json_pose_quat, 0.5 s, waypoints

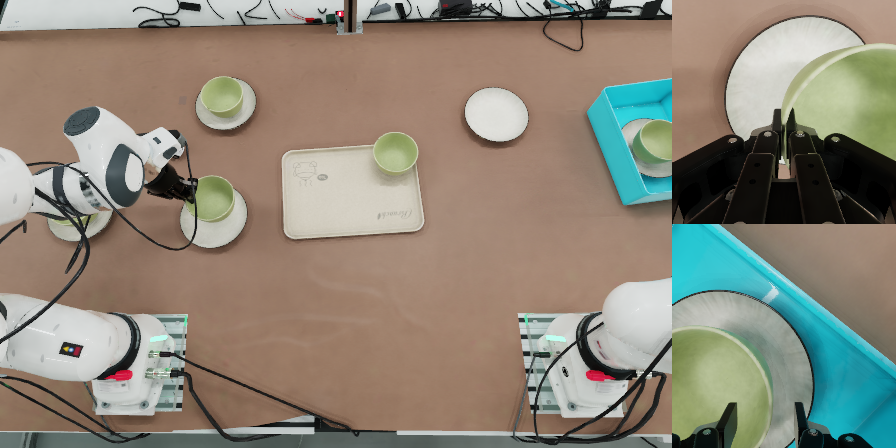R 471 -867 91, 13 13 -98, -70 -69 -18, 45. L 347 413 108, -2 -17 -98, -1 -98 17, 6. Camera -39 22 1038, 32 2 -95, 0 -100 -2
{"right": {"position": [0.471, -0.867, 0.091], "rotation": [0.084, -0.919, 0.384, -0.035], "gripper": 0.045}, "left": {"position": [0.347, 0.413, 0.108], "rotation": [0.088, 0.996, -0.003, -0.008], "gripper": 0.006}}

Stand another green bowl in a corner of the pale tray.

{"right": {"position": [0.478, -0.867, 0.071], "rotation": [0.085, -0.919, 0.384, -0.037]}, "left": {"position": [0.347, 0.395, 0.147], "rotation": [0.094, 0.996, -0.002, -0.002], "gripper": 0.000}}
